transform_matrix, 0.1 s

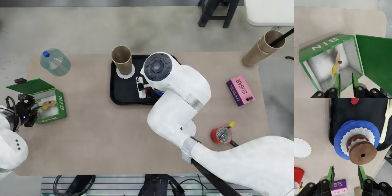R 544 -121 168, 17 -24 -96, 97 19 12, 53. L 484 457 120, 50 0 -86, 86 0 50, 26. Camera 314 -17 875, 25 1 -97, -1 -100 -1
right matrix: -0.156 0.973 0.169 0.544 0.951 0.194 -0.240 -0.121 -0.266 0.123 -0.956 0.168; gripper: 0.053
left matrix: -0.005 0.863 0.504 0.484 1.000 0.004 0.004 0.457 0.001 0.504 -0.863 0.120; gripper: 0.026

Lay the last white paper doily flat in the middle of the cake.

right matrix: 0.044 0.921 0.386 0.514 0.906 0.126 -0.404 -0.140 -0.421 0.367 -0.830 0.150; gripper: 0.019
left matrix: -0.010 0.868 0.496 0.471 1.000 0.007 0.008 0.458 0.003 0.496 -0.868 0.159
